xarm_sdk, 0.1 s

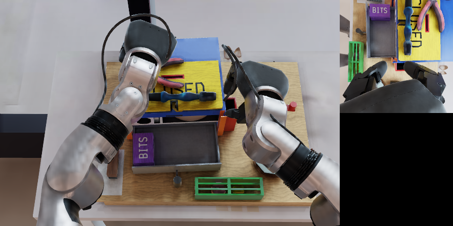R 391 -83 169, 5 38 -92, 99 7 8, 31, tips -12 57 127, -13 96 125, -47 34 57. L 452 63 180, 5 -3 -100, 90 -42 5, 16, tips 23 65 119, 27 87 123, 51 33 44. Camera 3 2 892, 45 3 -89, 4 -100 -1
right.set_servo_cartesian([390.9, -83.4, 169.0, 174.9, -22.3, 95.8])
right.set_gripper_position(275)
right.move_thumb(-11.9, 56.5, 127.3)
right.move_index(-12.6, 95.7, 124.7)
right.move_middle(-47.3, 34.2, 56.8)
left.set_servo_cartesian([451.7, 63.0, 180.3, 176.9, 0.5, 64.9])
left.set_gripper_position(140)
left.move_thumb(23.3, 65.3, 118.8)
left.move_index(26.6, 87.2, 123.1)
left.move_middle(51.1, 33.1, 44.4)

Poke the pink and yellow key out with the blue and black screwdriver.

right.set_servo_cartesian([402.7, -69.0, 165.6, 177.0, -18.0, 94.2])
right.set_gripper_position(342)
left.set_servo_cartesian([451.6, 63.2, 180.2, 176.8, 0.4, 65.0])
left.set_gripper_position(197)
left.move_index(26.3, 86.4, 122.9)
left.move_middle(51.0, 33.2, 44.3)
